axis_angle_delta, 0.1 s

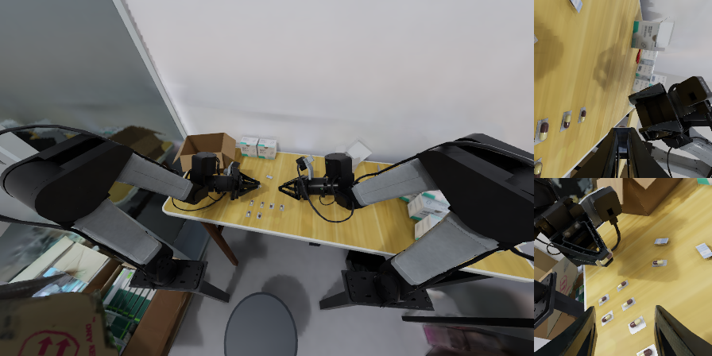R 273 -34 95, 20 93 -32, 75 -35 -56, 47. L 281 71 92, 26 -92 -31, 21 -26 94, 11. Camera -83 -11 553, 65 7 -76, 7 -100 -4

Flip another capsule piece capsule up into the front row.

right position: 0.5 1.9 4.9; rotation: 0.32 -0.85 0.43 27.7; gripper: 4.8
left position: -0.4 -3.0 5.2; rotation: -0.69 -0.35 -0.63 20.3; gripper: 0.4
